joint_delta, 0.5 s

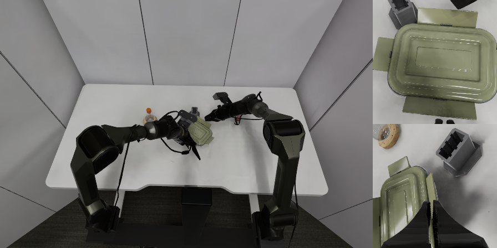R joints 10 124 -82 60 53 -64, 427 -83 89, 12 73 -67, 61 -59 -53, 0. L joints -44 106 -67 13 31 -20, 313 12 86, 33 -22 -92, -57 -82 0, 0. Camera -162 -14 910, 56 3 -83, 5 -100 0

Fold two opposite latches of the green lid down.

R500509504513493482500 L501508507504486498500
